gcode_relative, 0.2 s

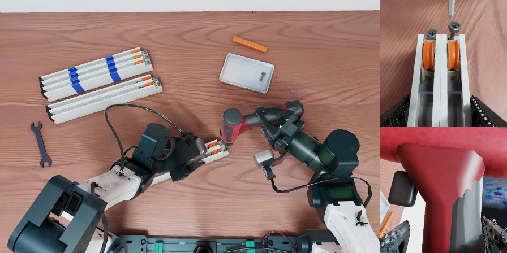R 292 -128 214, 68 72 -13, -1 19 98, 61. L 247 23 44, 28 -72 -64, -93 -37 0, 42. Camera 21 10 900, 34 4 -94, 1 -100 -4

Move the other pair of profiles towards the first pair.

T1 G91 G1 X1.8 Y-0.5 Z-5.3 A-0.1 B1.2 C0.0 S19.7
T2 G91 G1 X0.0 Y0.0 Z0.0 A0.0 B0.0 C0.0 S0.0
